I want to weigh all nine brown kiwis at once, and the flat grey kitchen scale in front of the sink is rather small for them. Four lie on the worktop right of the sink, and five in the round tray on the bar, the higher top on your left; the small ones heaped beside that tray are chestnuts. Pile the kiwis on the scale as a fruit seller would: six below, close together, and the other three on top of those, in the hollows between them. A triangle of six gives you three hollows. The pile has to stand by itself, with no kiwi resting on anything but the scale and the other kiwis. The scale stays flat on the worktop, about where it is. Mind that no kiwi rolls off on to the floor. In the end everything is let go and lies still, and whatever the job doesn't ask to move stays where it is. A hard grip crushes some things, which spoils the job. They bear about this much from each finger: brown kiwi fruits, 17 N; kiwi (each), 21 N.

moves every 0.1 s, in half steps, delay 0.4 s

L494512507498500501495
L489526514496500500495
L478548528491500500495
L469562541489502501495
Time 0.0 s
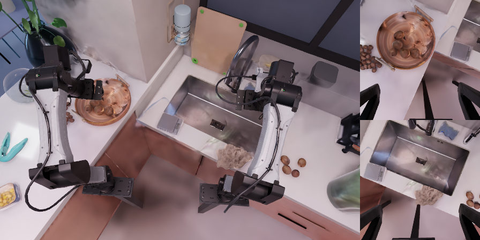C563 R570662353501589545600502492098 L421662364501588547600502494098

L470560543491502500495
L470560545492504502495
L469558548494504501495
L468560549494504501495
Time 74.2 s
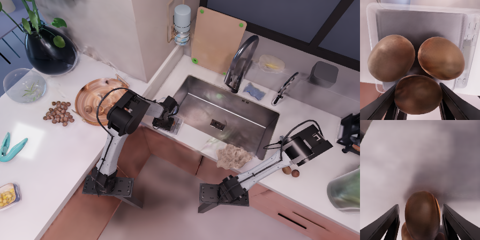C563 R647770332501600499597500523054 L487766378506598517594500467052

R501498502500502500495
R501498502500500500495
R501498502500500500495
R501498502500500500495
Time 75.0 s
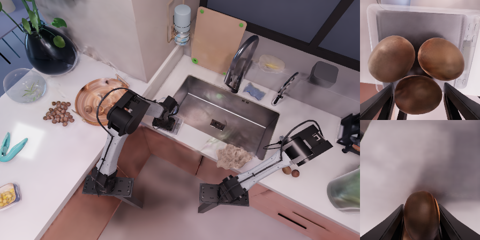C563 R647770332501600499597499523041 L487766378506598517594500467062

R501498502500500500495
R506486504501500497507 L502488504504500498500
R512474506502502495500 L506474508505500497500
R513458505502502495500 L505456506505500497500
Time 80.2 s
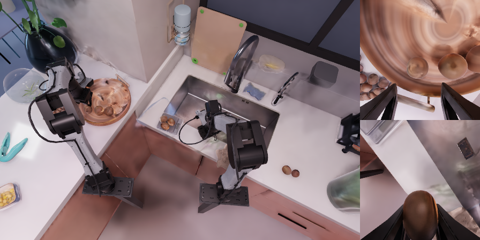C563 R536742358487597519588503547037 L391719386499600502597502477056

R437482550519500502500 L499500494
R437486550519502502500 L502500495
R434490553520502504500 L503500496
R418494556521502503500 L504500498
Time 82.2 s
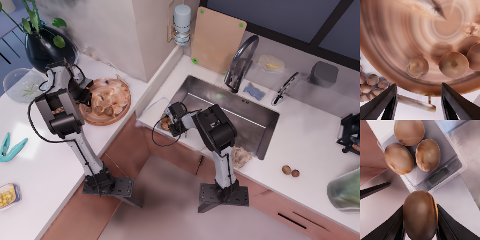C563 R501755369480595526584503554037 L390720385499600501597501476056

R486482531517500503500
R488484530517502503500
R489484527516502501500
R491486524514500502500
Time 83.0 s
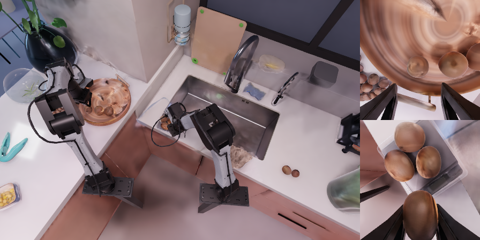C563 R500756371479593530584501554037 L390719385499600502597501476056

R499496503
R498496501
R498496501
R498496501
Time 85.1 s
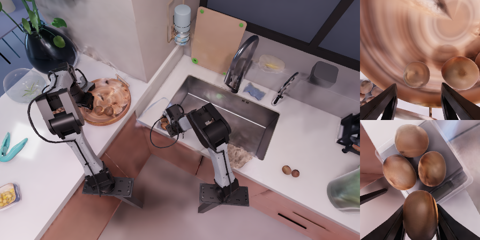C563 R498760373479592533584499555037 L390726385499600503597502476056

R502528499 L497546499494500496500
R502528499 L498548496492500497500
R504524498 L498542496492500497500
R503522496 L498536496494500496500
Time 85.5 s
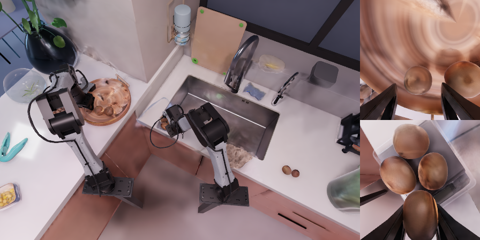C563 R497761373479592533584499555037 L390728386498600505597503476056

R503518496 L498532496494500496500
R503518496 L498530496494500496500
R505520496 L500530496492500497500
R505518496 L500530496492500497500
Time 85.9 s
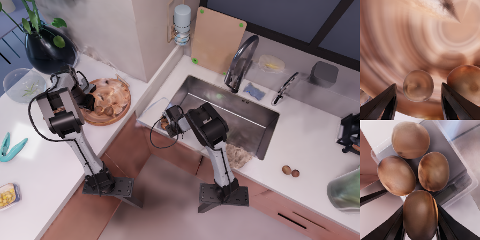C563 R497763373479592533584499555037 L390731386498600504597503476056

R503512496 L500526496495500498500
R502504499 L499512498
hold
hold
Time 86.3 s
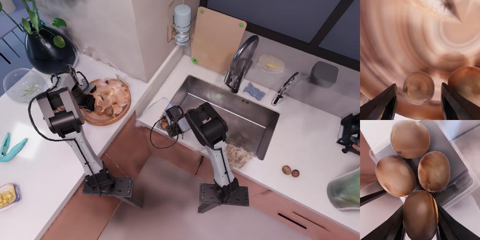C563 R497764373479592533584499555037 L390732386499600503597502476056

hold
hold
R501502497498500501514 L499500498500502500495
R501502497498500501512 L499500498500502500495
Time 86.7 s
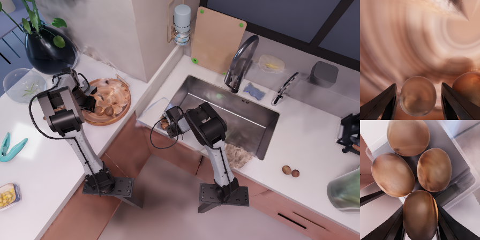C563 R497765373479592533584499554037 L390734385499600502597501476056

R501502497498500501507 L500498500500500500495
L500498500500500500495
L500498500500500500495
L500498500500500500495
L498498501500500500495
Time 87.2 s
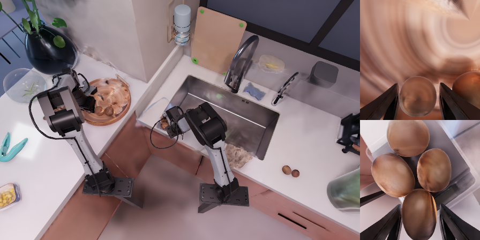C563 R497765373479592533584499554049 L390735385500600501597501475051

L499498503500500500495
L499498503500500500495
L499498503500500500495
L499498503500500500495
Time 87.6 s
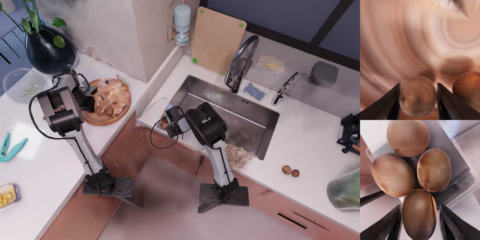C563 R497765373479592533584499554049 L390735385500600501597501475044

L499498503500500500495
L499498503500500500495
L499498503500500500495
R498488501503500501500 L498486505503500501508
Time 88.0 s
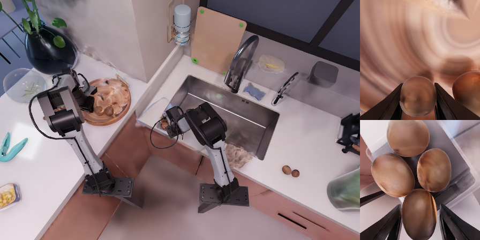C563 R497765373479592533584499554049 L390735385500600501597501475038

R494474507506500504500 L498478505505500502500
R497456504506500504500 L499466503
R500440500506500504500 L499454503
R507410497506500504506 L501436502505502502500
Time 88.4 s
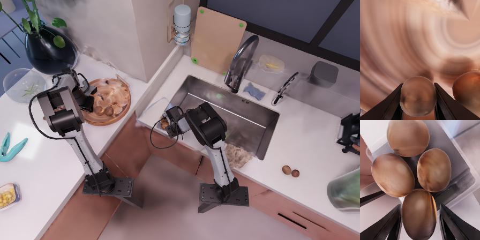C563 R497765373479592533584499554049 L390734385499600502597501475037

R515388495504502503506 L503424501506502504500
R540398486 L512420497505506502500
R560420474497502499500 L518418496505508502500
R582444463492502497500 L525420497505510502500
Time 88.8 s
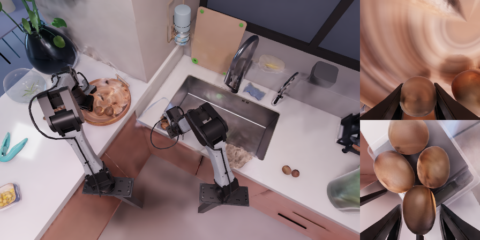C563 R498762373479592534584500554050 L390732386499600502597501475037

R562466466491498495500 L522438496504508503500
R556474469495494498500 L536442496503514501500
R561478469497492499500 L549442497503518501500
R575480462496494500500 L558436497503522501500
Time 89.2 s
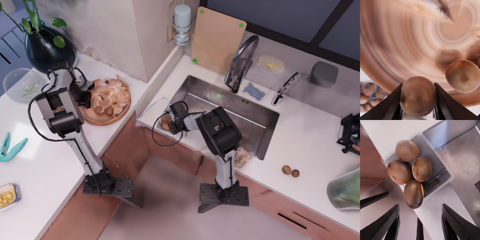C563 R503748372478591536586500551054 L389725386499600503597502474037

R560478474 L548438499505518502500
R558478477500492500500 L555448498507518501500
R560482474500490500500 L562460495505518502500
R571486464498492501500 L574468494505522502500
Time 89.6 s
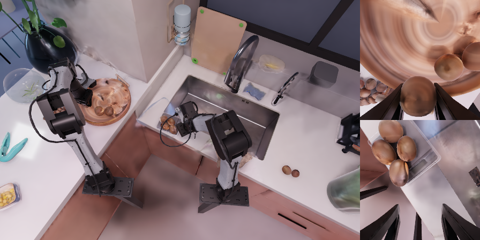C563 R514747367481593532587501549054 L394720386500600501595501469037

R560486472500492500500 L566478489503518501500
R556486473500490500500 L565484487502518499500
R558486473500490500500 L563488488503516501500
R570488465498490501500 L572490488503518501500
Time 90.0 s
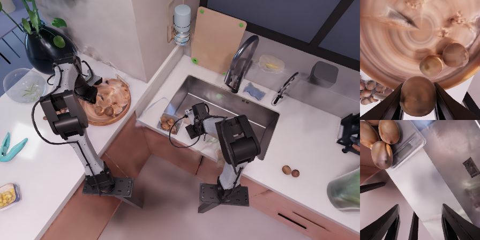C563 R526746363482594530588501548054 L401714387499600503592502460037

R557488471500492500500 L563488492504516500500
R554488470498490501500 L560486496505514502500
R556490469498488501500 L562488495505514502500
R566490462499488503500 L570490493505516502500
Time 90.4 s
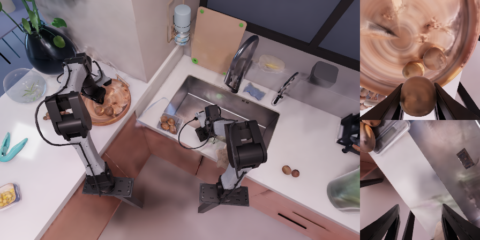C563 R538746360483594529589502546054 L411714386500600502587501451037

R553490466498490501500 L561488493507512501500
R548490466498486501500 L557488493507512501500
R551490467499486503500 L557488495507510501500
R565492465499488503500 L566490495506512499500
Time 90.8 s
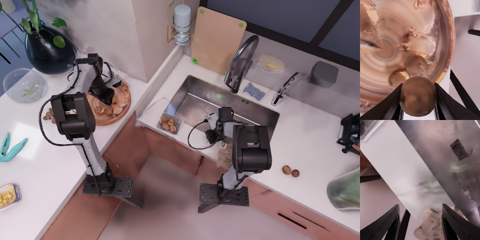C563 R549746356484595528590502544054 L421715385500600501582500443037

R553490471499490503500 L559490494504510500500
R546490471499486503500 L558492492504510500500
R551490472499486503500 L560494491504510500500
R566490471499488503500 L569496492504514500500
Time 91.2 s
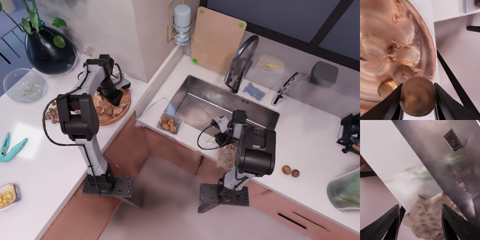C563 R561746352485595526590503543054 L430715385500600501577500436037

R552490480498488501500 L558496492504512500500
R549494477497486504500 L557500493504510500500
R550494474497486504500 L557502495504510500500
R565496469495490504500 L568504494503514501500
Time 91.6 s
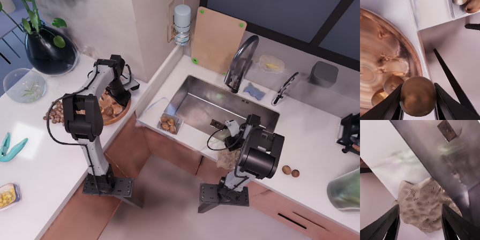C563 R572746347485596525591503542054 L439715384500600501571501430037

R551494476497490504500 L558504497503512501500
R549494477497488504500 L556512498503512501500
R552494473497488504500 L556520502503512501500
R564494467495490504500 L564524505503516501500
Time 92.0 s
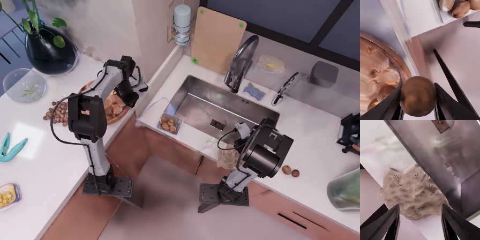C563 R584746343486596523591503541054 L448715383501600502565501424037

R549494472497490504500 L555520505503514501500
R549494472495490504500 L550526507504514500500
R550496470495490504500 L545534507506516499500
R564496467494490505500 L549544505504520500500
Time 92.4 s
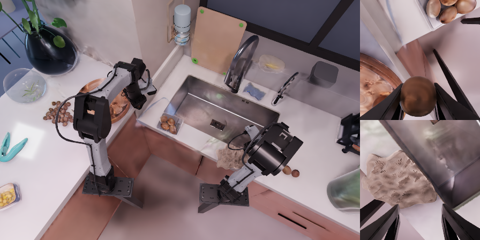C563 R595747340487597522591503541054 L457717382500600501558500418037

R552496469495492504500 L541542503503520501500
R549494468493492503500 L532554498501520502500
R550496465491492504500 L524562495501520502500
R562498462491492504500 L523570493501522502500
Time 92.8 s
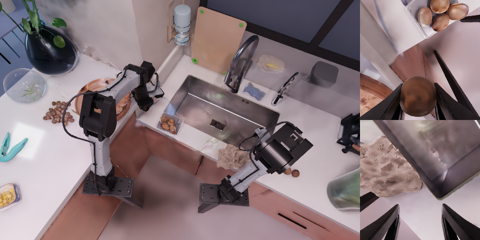C563 R607747337487597521592503540054 L465721382501600501551501414037

R548498466492492506500 L522560494501520502500
R546498463492492506500 L519560498503520501500
R546498463490492507500 L515562499504522498500
R559500461490494507500 L513572498502522499500
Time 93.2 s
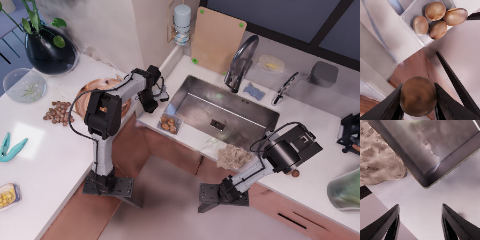C563 R618747333488597520592503540054 L469728383501600502543501410037

R544498466492494506500 L512564497500520500500
R543502464493494508500 L512562497500518500500
R535506466491494509500 L514554496502518499500
R538510469491494509500 L513552494502518499500
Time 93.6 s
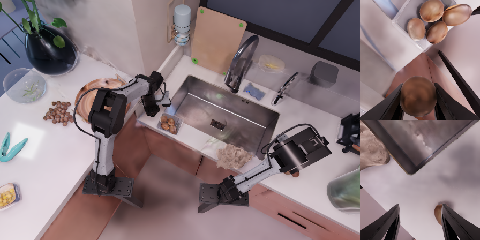C563 R630748329489598518592503539054 L471737382501600502535501406037

R532508469491494509500 L511548490502516499500
R518504472493494508500 L509540491502514499500
R507506477494494510500 L509534491500512500500
R498510481494494510500 L510530493500510500500
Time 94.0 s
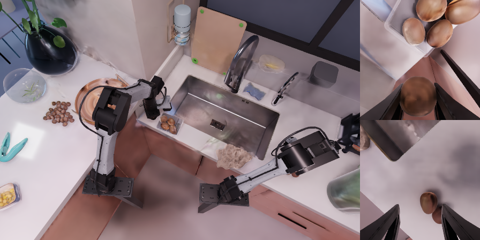C563 R641749326490598517592503538054 L471745383501600501528501404037

R497514484495494509500 L508528489500508500500
R495514485495496509500 L508526489500508500500
R498510486494496507500 L507524488500508500500
R500508487496496506500 L507524486498508501500
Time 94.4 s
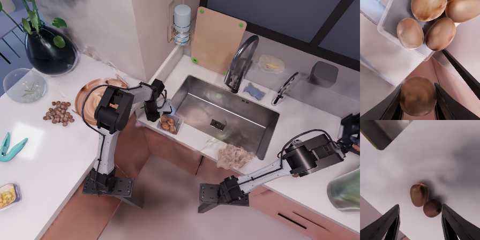C563 R647751323490598515593504538054 L471750383501600502523501403037

R501508488496496506500 L506526484498508501500
R497506488496496506500 L506524484496506502500
R493502490496496506500 L506520484498506501500
R491498491496494506500 L506514484
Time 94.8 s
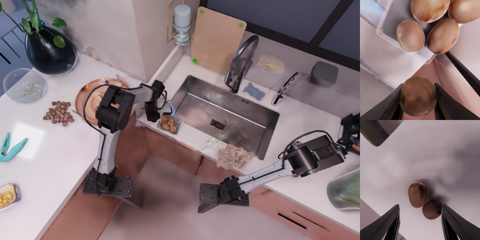C563 R649754322489598514593505538054 L472752383501600502521502402037

R491496491498494505500 L507512486
R489496492498496505500 L506510484
R489496490498496505500 L506510484
R489496492498496505500 L505508487
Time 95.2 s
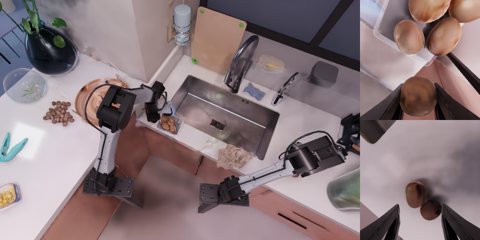C563 R650756321489598513593506537054 L472754383501600502520502402037

R490496494 L504502494
R495498498
hold
hold
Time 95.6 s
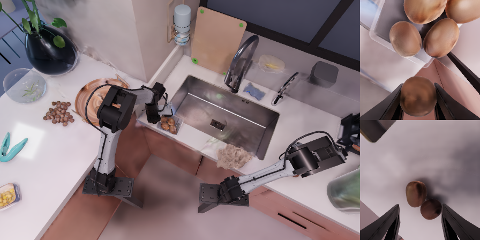C563 R649756321488598513592506538054 L472755382501600502518502402037

hold
hold
hold
R499516498494492496500 L504514498
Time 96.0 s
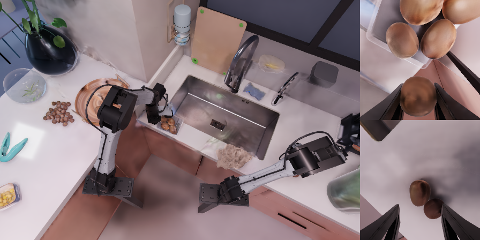C563 R648755320486598512591508540054 L473756382501600502518502402037

R497534495488482494500 L510528498
R495550494486478493500 L512538497
R493558494486478493500 L509544496
R490550498488482494500 L505534497
R494542501493488494500 L504526503
R496536502497494495500 L503522505
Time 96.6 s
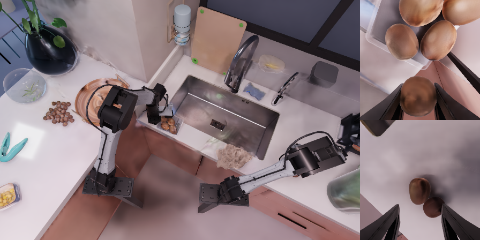C563 R649757319487599509590508542054 L473757382501600502517502401037

R496534502 L503522505
R492532502 L502520504
R492528502 L504516503
R493526503 L503512505
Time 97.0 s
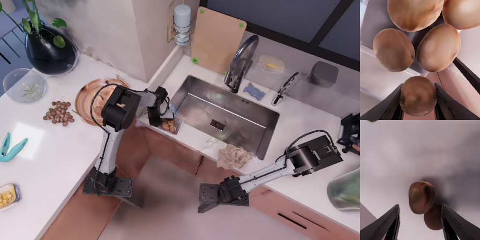C563 R648764319488599503587509549054 L474762381501600502516501401037

R491526504 L502512504
R490528502 L504514503
R490522502 L504512503
R490518502 L502510504
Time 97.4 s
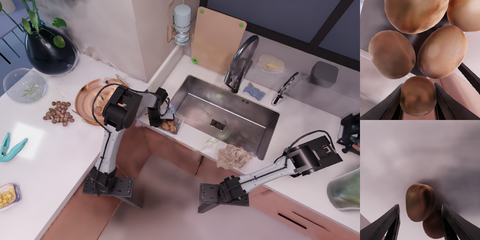C563 R648767319489599503587508549054 L474764381501600502516502401037

R490512502 L502506504
R490510502 L502504504
R488510503 L502504504
R488510503 L502504504
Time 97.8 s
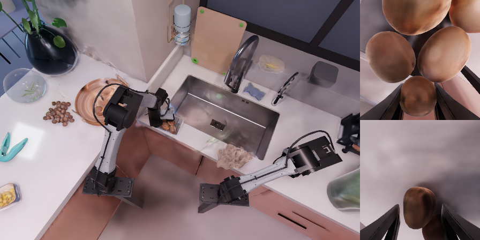C563 R648769319490599503587508549054 L474765381501600502516502401037

R490508502 L502504504
R496506502 L502502504
L503498505
L503496507
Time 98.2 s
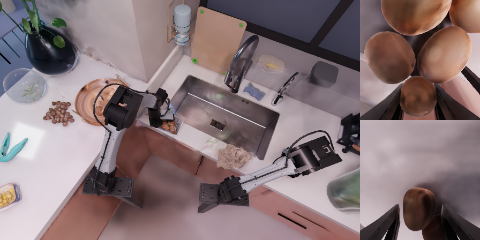C563 R648770319490599503587508549054 L474765381501600502516502401037

L503496505
L502498504
hold
hold
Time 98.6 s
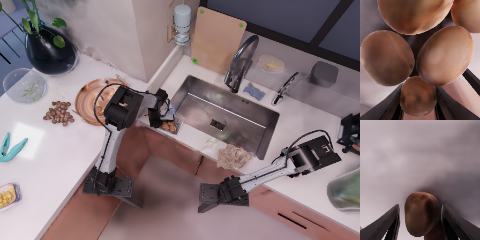C563 R647770319490599503586508550054 L474766381501600501517501402037

R497500499498500501495 L500500500498500501514
R499500498500500500495 L500500500498500501510
R498500501500500500495 L499500498498500501505
R498498501500500500495 L497502493
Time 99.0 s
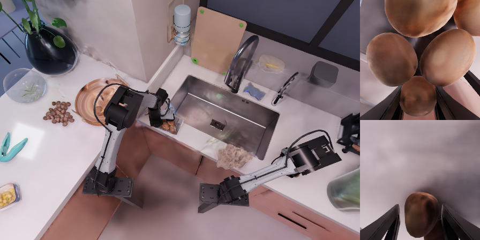C563 R647771319490599503586508550054 L475766382501600502518502402037

R501498502500500500495 L496504491
R501498502500500500495 L496504491
R501498502500500500495 L497504493
R501498502500500500495 L497502495
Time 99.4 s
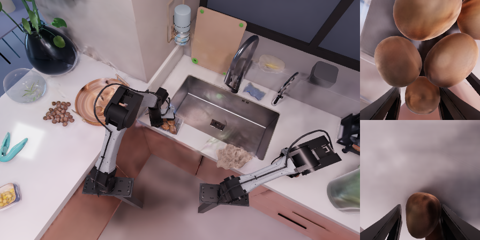C563 R647771319489599502586508550048 L475765383502600503518503402047

R503498501500500500495 L498502496
R503498501500500500495
R503498501500500500495
R508484503501500497507 L502488504502500499500
